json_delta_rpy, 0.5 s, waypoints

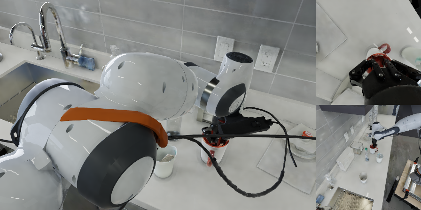R 653 -19 269, 0 0 -100, -84 55 0, 26. Camera 91 -242 950, 56 50 -66, 67 -74 0

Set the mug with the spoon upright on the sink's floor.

{"arm": {"position": {"x": -13.5, "y": 22.7, "z": 58.8}, "rotation": {"roll": -1.5, "pitch": -2.2, "yaw": 0.3}, "grip": 0.35}}
